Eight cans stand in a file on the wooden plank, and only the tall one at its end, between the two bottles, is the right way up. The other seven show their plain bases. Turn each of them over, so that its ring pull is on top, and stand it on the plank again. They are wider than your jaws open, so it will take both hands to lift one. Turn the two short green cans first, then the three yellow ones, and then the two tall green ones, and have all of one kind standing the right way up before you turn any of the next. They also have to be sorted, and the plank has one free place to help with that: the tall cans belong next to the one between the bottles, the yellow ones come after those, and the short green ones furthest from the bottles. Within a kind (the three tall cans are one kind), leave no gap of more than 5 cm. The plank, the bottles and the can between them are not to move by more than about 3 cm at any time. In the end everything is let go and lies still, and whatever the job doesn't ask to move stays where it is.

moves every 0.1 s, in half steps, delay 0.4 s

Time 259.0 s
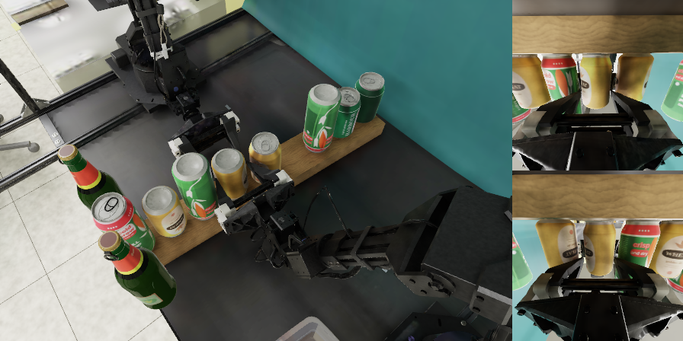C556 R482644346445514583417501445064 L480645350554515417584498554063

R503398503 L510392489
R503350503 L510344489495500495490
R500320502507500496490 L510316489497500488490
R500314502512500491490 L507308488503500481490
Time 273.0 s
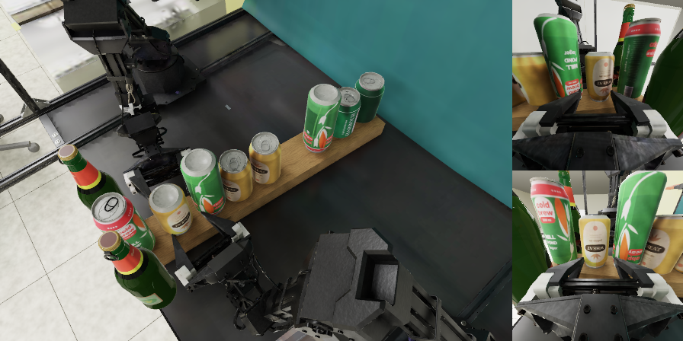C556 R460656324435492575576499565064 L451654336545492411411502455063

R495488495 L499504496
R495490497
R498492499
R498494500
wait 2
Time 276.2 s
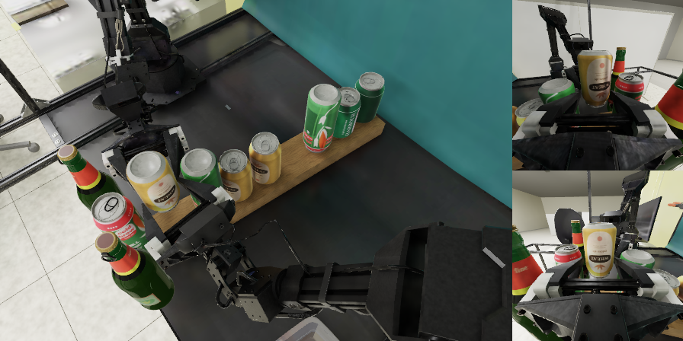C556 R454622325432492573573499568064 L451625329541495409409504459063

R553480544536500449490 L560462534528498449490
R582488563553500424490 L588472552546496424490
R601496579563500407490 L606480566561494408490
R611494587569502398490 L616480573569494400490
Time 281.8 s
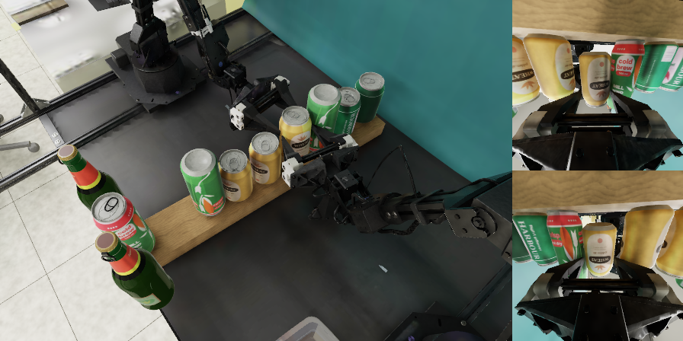C556 R516642367456510589410498456064 L512640372570509429571501570061

R500494484 L490496501
R504490476 L485490506
R508488469 L484476508
R518488450 L473466517499504494500
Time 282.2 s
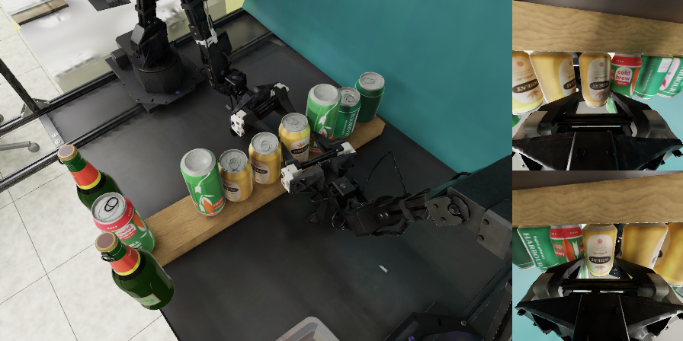C556 R516646367456509589410498456064 L512644372570509429571502570061

R526492433 L466464529499502494500
R523496436494500500500 L468472529495500497500
R518508444490500502500 L472476520493500498500
R493516448480502526500 L467482500475498517500
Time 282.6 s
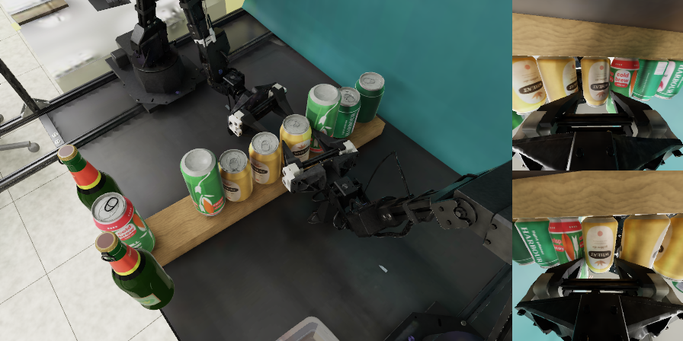C556 R516643366456507589410498456064 L510646373569512429572501570063

R474520449469502547500 L461482485457496534500
R450520441458504577500 L443484465432494557500
R438524437449506598500 L430486454417492571500
R433528431443508608500 L423488450409490579500
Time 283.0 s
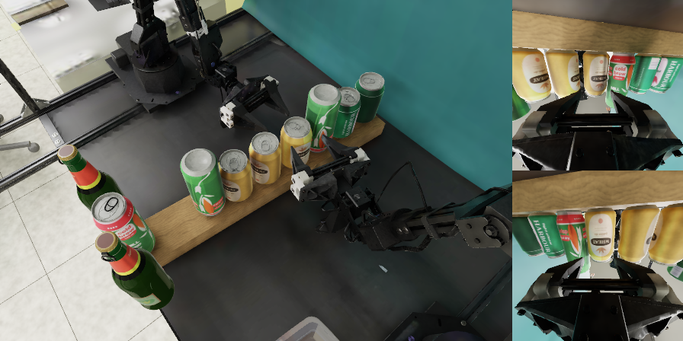C556 R520640359457506590410493458064 L506644378570512429571506571063

R433532433442508610500 L423492452407490582500
R432528437442508612500 L424494455406490582500
R435526440444508612500 L427496459406490582500
R437526442446506611500 L427496459406490584500
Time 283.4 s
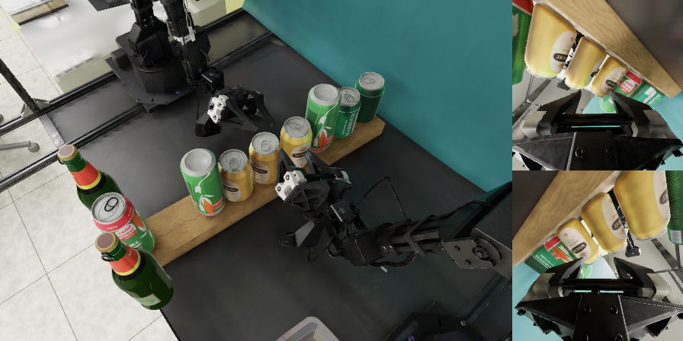C556 R511639352458503591428438469064 L498643372570509429553560560063

R435524440447506613500 L428496454406492584500
R436524442448506612500 L429492450404492583500
R436524442449504614500 L429488450401492581500
R435522440451504614500 L430488452403494581500
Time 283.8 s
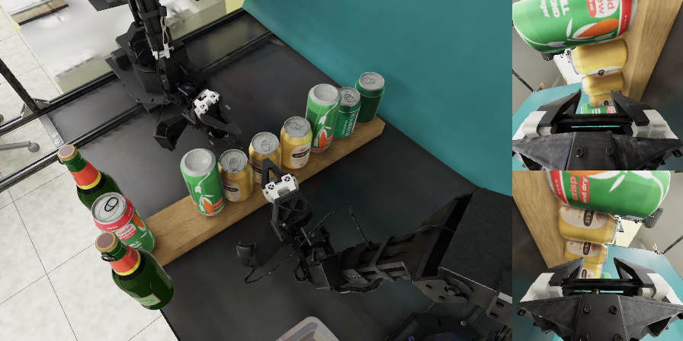C556 R498641343460502592493400499064 L485645364571506430502599511063

R436522444453504613500 L429486450401496581500
R443522447460500599500 L439488454413496572500
R451520453464500586500 L444488461425498561500
R466518465475498556500 L460486471446498541500
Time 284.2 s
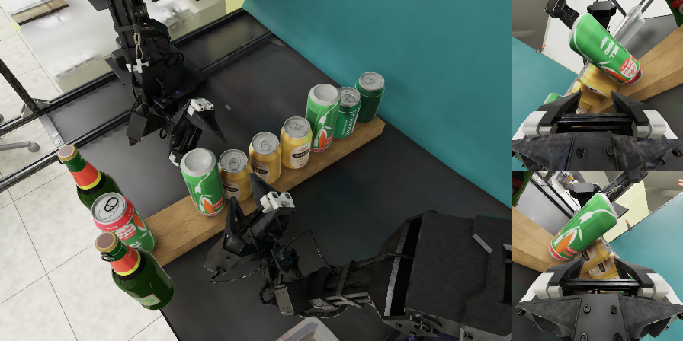C556 R486641335463500593564428525064 L472646356573505431452575454063

R478518473484498533500 L472484478463500524500
R493516481491496513500 L484484486480500509500
R498514486494496501500 L491484490490502502500
R501514487497496497500 L494482491494502500500
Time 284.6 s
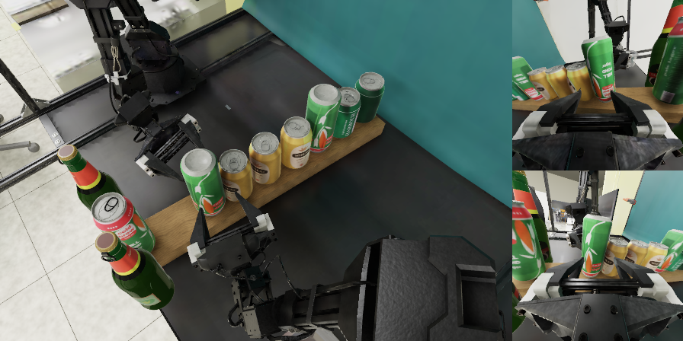C556 R476642328466498594593488534064 L462647350573503432433516428063

R501516487497496495500 L492484494
R499514488497494495500 L492482492
R501516487497494495500 L492484492
R501514489499496494500 L494484493
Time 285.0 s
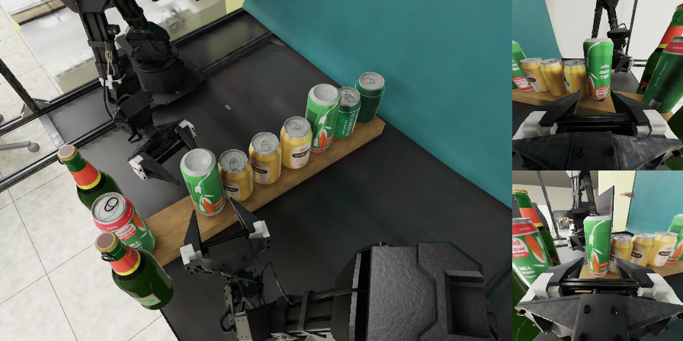C556 R474642327467498594594501533064 L461647348574502433433504426063

R504512493 L495486495
R505508495 L498490499
R501504498 L498494499
R502502500
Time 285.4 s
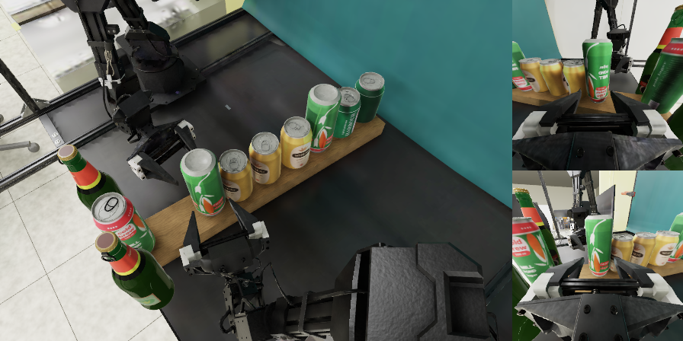C556 R473643326466498594594501534064 L460646348574502432432503426063

hold
hold
R492502518 L513502486
R484500535 L525500471
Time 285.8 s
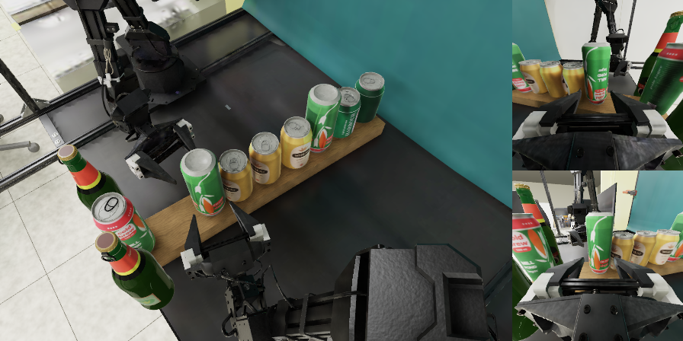C556 R474644325465499594594500535064 L460645347573501432432502427063

R478498551 L540502463
R481494561 L549506465
R484492550 L539510474
R485492537 L528510480
R489494521 L518512489
R491490515 L511510493
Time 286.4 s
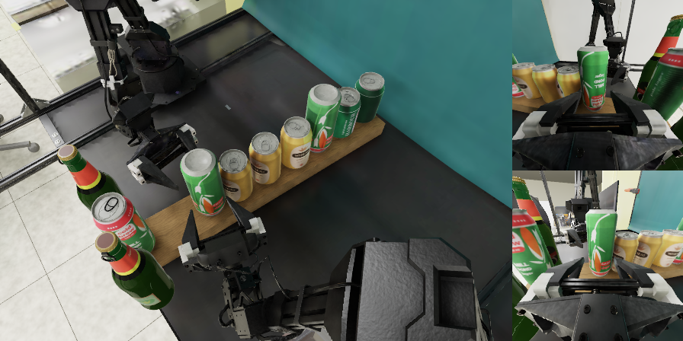C556 R472645330464500593593499536064 L463643342572499431431501428063

R494490508500500502486 L506510499504500499487
R495488505501500504486 L500508500502500500486
R495488503501500504488 L498508500502500500489
R496490501501500504488 L497508503502500501489
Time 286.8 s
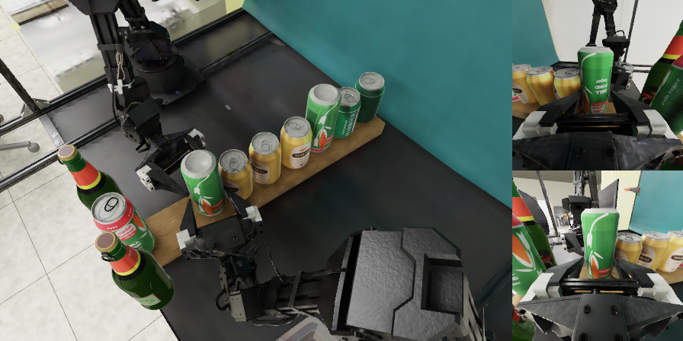C556 R470645335465500594594499535064 L467643339573500432432501427063

R493466504501500504488 L500484498502500501489
R492442508 L501460496
R492384508 L501406496
R492336508502500508490 L501356498
R492306508501500512490 L501326498492500502490
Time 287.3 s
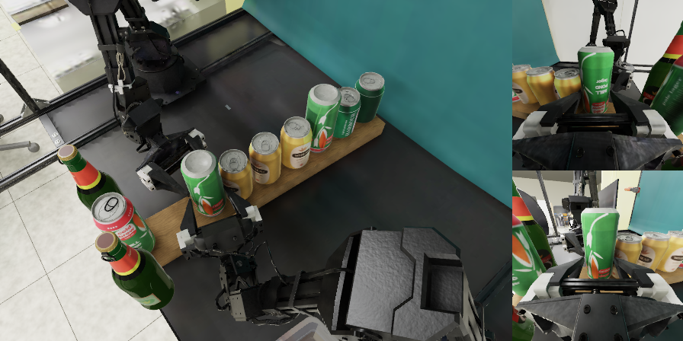C556 R470645335465501594594498535063 L467644339573500432432502427062

R493300506498500517490 L501318496489500507490
R488310501488500534490 L498330492477500524490
R485320500478500549490 L495340489467500540490
R483356496464502567490 L490380484455498559490
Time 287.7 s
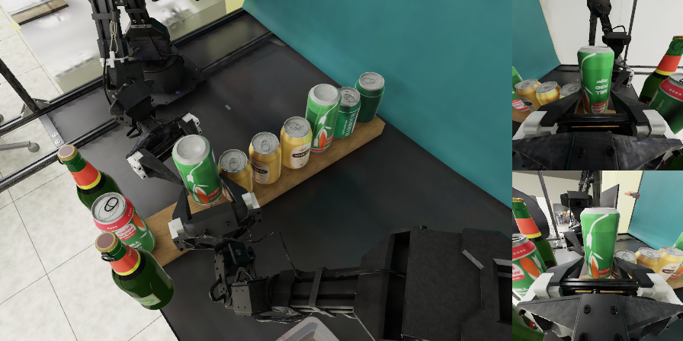C556 R470630335465503594594496535063 L466628339573503432432504427062

R480392493455502580490 L487410481447498574490
R477426491447502590490 L484448479441498583490
R481446497445502593490 L484466479438498586490
R483456498445504593490 L484476479440498586490
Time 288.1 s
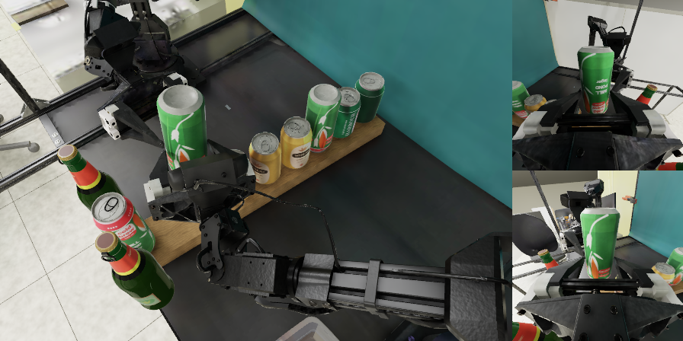C556 R468604334464507593593517534063 L465602338572507431433484428062

R485456500445504593490 L484474479440498586490
R488458503445504591490 L485474481440498586490
R491458504445504591490 L487468483437498584490
R491458506445504591490 L485470483439500584490
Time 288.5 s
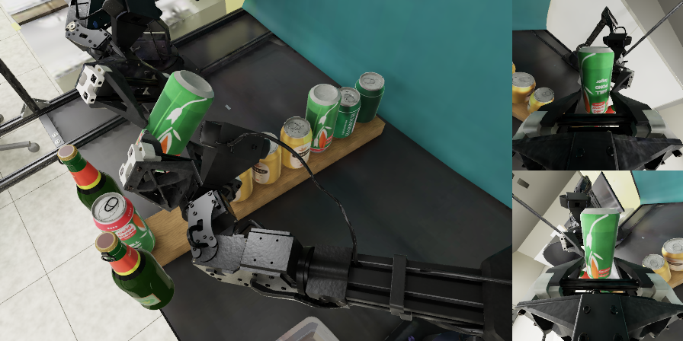C556 R463597331458519589569570518063 L461596336567519428457431442061

R493460506444502589490 L485466483439500582490
R496464507446502586490 L485470483438502580490
R499472511447504584490 L488470487439502578490
R501480512447504582490 L490476492441502577490
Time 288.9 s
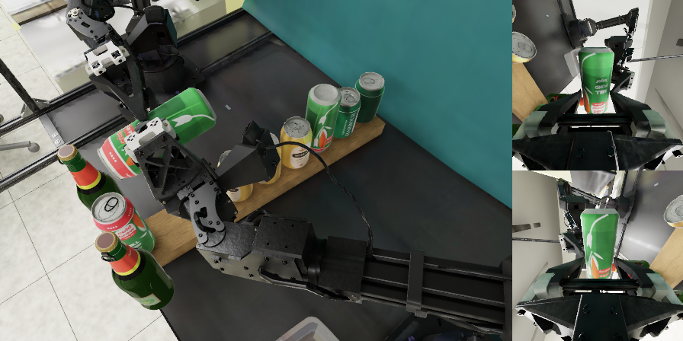C556 R459595328447524581521597484063 L458595334556526421507404473061

R502482514449504581490 L490476494443500575490
R501488512450502579490 L492476494442500573490
R501490510450502579490 L493478496442500573490
R502504510457502567490 L495490495450500562490
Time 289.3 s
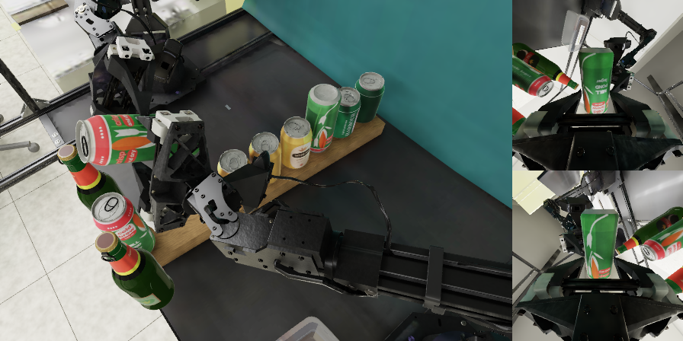C556 R456592325435520573467579449063 L454593331543522413560420509060

R500518506465500557490 L494504493458500552490
R497530503477500537490 L496514493469500533490
R495530503486500524490 L497516495478498520490
R497522505495500512490 L499508494487500507490
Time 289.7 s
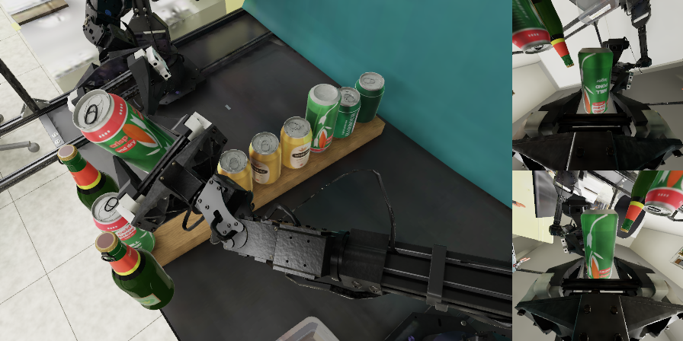C556 R455590325428508569435528429063 L452592330536511407590470532059

R498512507 L501498496492500502490
R500506506 L503490495
R500506506 L503490497
R500506506 L503492495
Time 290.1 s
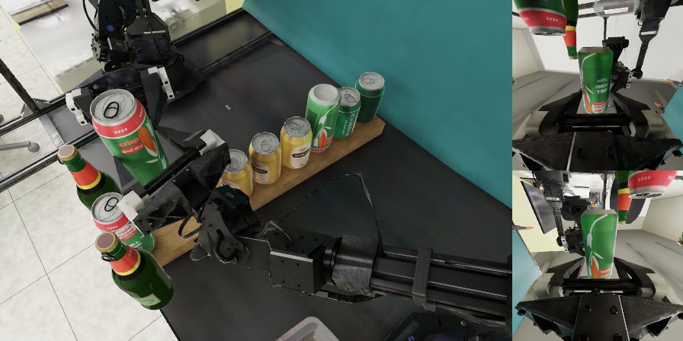C556 R455594325427500568432501427063 L451596330535503406594497535059

R500506506 L503490495
R500506506 L501492498
R500504506 L503492497
R500502506 L503490497
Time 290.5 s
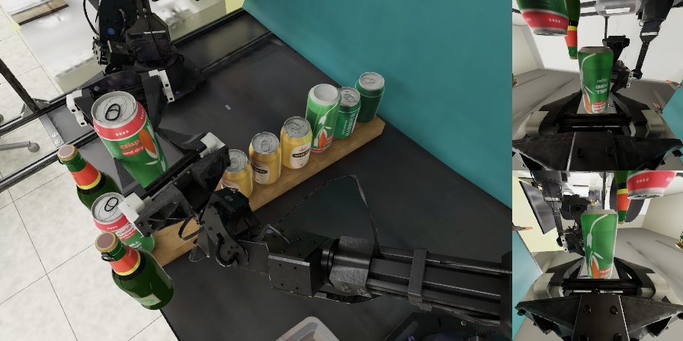C556 R455595324426499568432501426063 L451596330535502406594499535058

R502504508 L504494499
R502504508 L504494499
R500502508 L504492499
R502504508 L504492499
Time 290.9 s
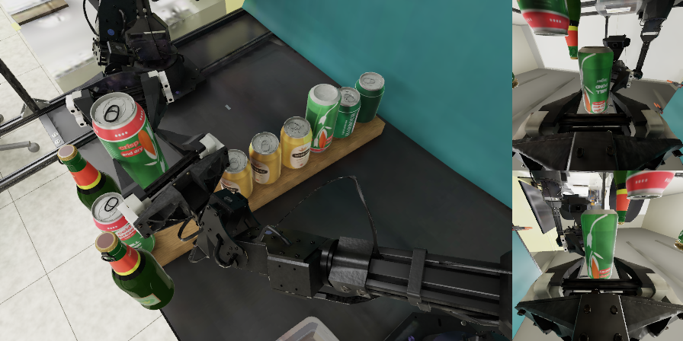C556 R454595324426499568432501426063 L451596330535502406594499535058

R500502508 L504492499
R500504506 L504492499
R502504508 L504494499
R503524512 L503520505
R504546515 L505544513
R504590515 L504590515
R505622511 L503622514
R506642509 L503640514
R506644509 L502642514
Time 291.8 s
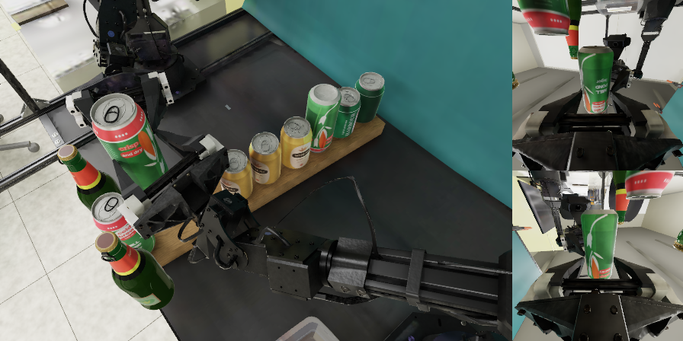C556 R454596324426498567433500426063 L451598330534501406594499534058

R506628507 L503628514
R505612505 L503610512
R508586506 L503584512
R508568506 L503566512
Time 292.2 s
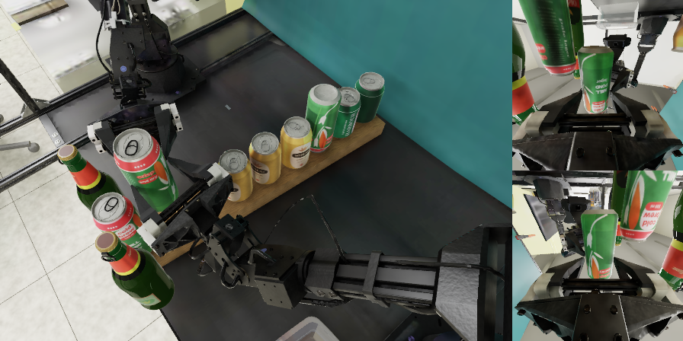C556 R454616325426499567433501426063 L451618331534501406594499534058

R505548505 L503546512
R506538507 L503536512
R505528505498502499505 L502524514502498500509
R505520503 L502516514
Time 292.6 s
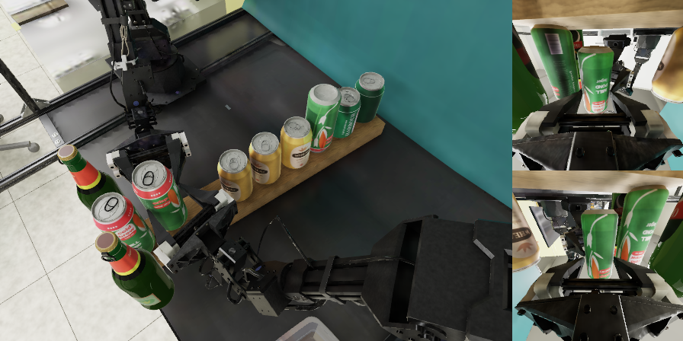C556 R454635325426499567433501426062 L451636331535501406594499535058

R504508501498502500514 L498506517500498500514
R506504499 L493508522504498501506
R511496493 L492510527507498502500
R515482488 L492506531509498504500
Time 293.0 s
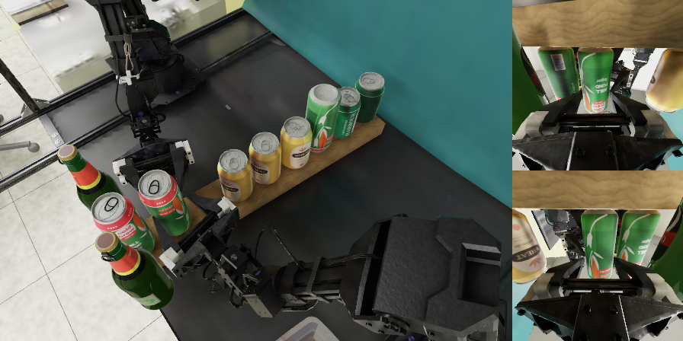C556 R454641325426499567433501426062 L451642331535500406594498535058

R526472473 L486506541509500504500
R535456460 L482506550509500504500
R534458462507500504500 L488514551512498499500
R530464472509500502500 L494518547513498495500
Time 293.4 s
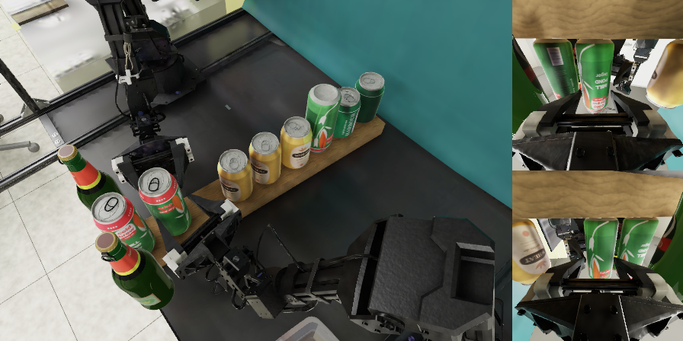C556 R456643325427502568432501427063 L451639332535496406594498535063

R541474500527502483500 L519522551522496472500
R554478523545504466500 L542526557530494449500
R579482550570506443500 L579528575544488421500
R600482569586508426500 L599532588553486400500
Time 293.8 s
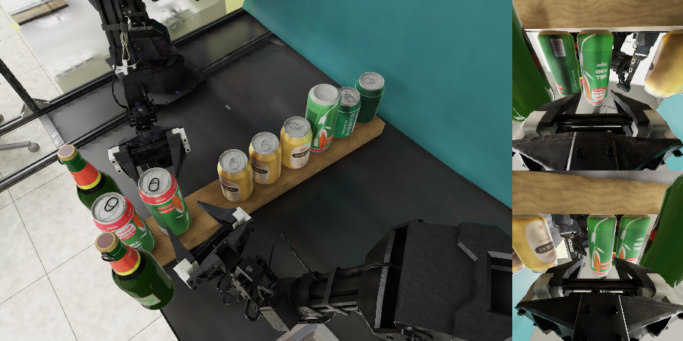C556 R462642320427503568432502427063 L449637336535496406594497535063

R613486576592510416500 L610532598560484389500
R612484572593508414500 L608532598562486389500
R609486569592508410500 L601532596565488390500
R609488569592508408500 L596534593565488392500
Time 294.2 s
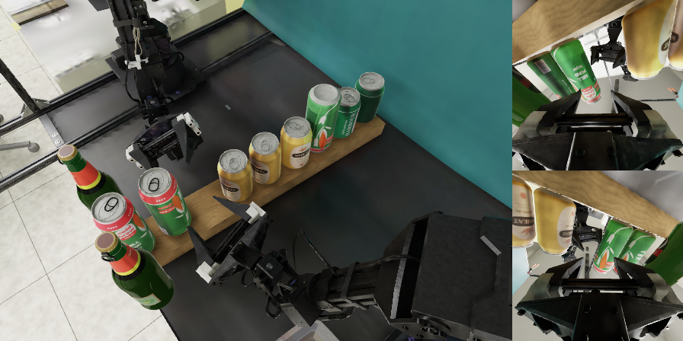C556 R472642324429503570438543435063 L458637343537496407582455535063

R609490569590508407500 L596536591568488394500
R611492569587508405500 L593536588568488394500
R611494570585508404500 L598534584568488394500
R611498569584508400500 L598532582568488396500
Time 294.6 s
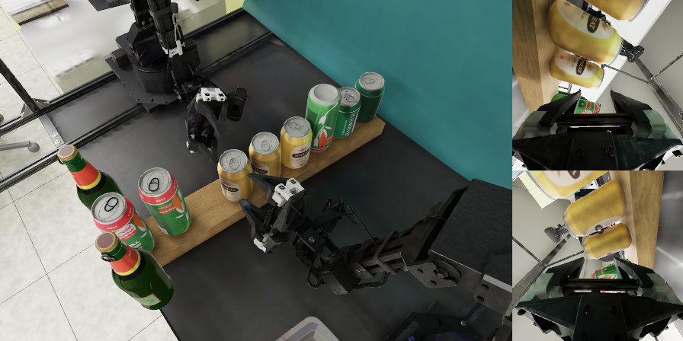C556 R492643338434502575479595479063 L479637357543496410522404515063

R611504569581508398500 L597532580571488397500
R607502570579508399500 L597534580571486399500
R591498565570506410500 L586530569564488413500
R579496558561506422500 L574528562556490428500
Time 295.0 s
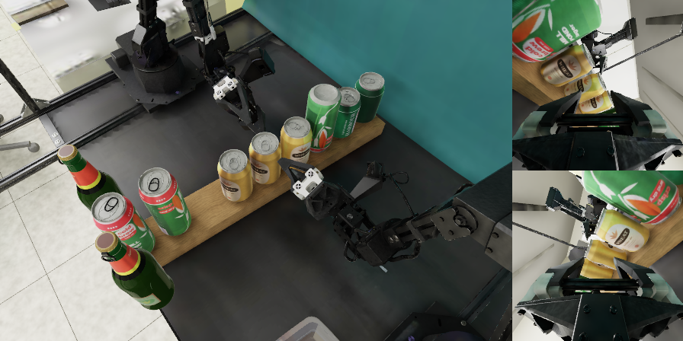C556 R512643350439501579540586530063 L498639371549497413451416476063

R552496542542504446500 L550526541539492453500
R537494530528502464500 L532524529528492472500
R515490517516500483500 L510522514516494492500
R504490509509500494500 L502520508509496502500
